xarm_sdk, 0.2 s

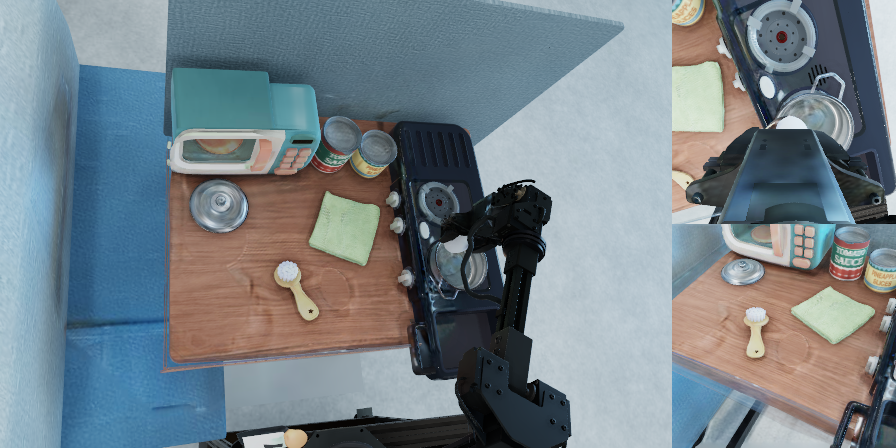R 331 -183 131, 0 -3 -100, -29 -96 3, 41. Camera 137 253 752, 30 -34 -89, -7 -94 33
arm.set_servo_cartesian([331.4, -183.5, 131.5, 178.6, -0.4, -16.7])
arm.set_gripper_position(688)

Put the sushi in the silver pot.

arm.set_servo_cartesian([326.8, -203.5, 121.5, 178.9, -0.7, -17.7])
arm.set_gripper_position(418)
